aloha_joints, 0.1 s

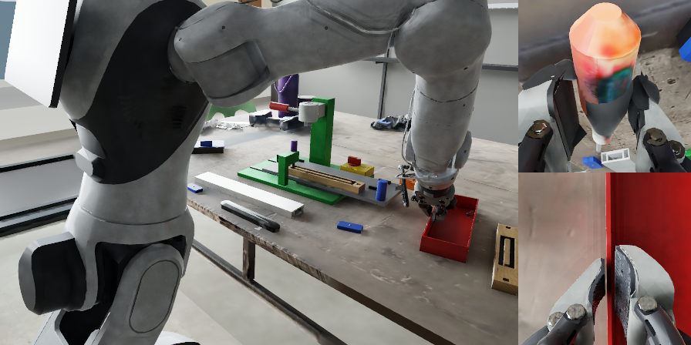R joints 44 -28 -77 -97 16 3 10, 475 -404 36, 56 15 -81, 26 -97 0, 6. L joints -57 -11 80 -97 -84 53 -22, 310 457 51, -2 -17 -99, 96 -28 3, 31. Camera -370 -711 445, 64 68 -36, 73 -68 0
[-0.991, -0.196, 1.403, -1.692, -1.473, 0.922, -0.376, 0.26, 0.760, -0.485, -1.345, -1.688, 0.286, 0.056, 0.178, 0.05]

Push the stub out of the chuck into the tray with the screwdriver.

[-0.838, -0.286, 1.398, -1.634, -1.562, 0.814, -0.360, 0.00, 0.755, -0.487, -1.342, -1.678, 0.291, 0.043, 0.184, 0.15]
